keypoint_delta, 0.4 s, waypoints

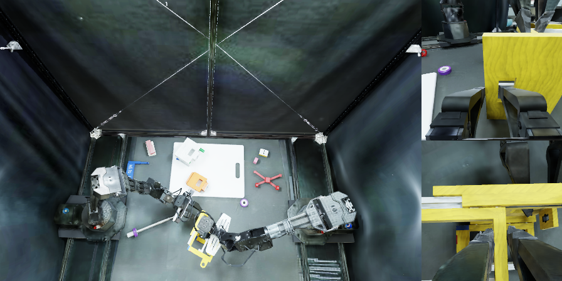R 1 1108 121, -56 77 30, 46 -1 89, 9. L -9 1185 185, 87 25 -41, -43 -1 -90, 18. Camera 1254, 2 91 42, 100 -3 0

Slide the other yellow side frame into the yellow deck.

R504502511506501509498501493 L500499502509500518493500486
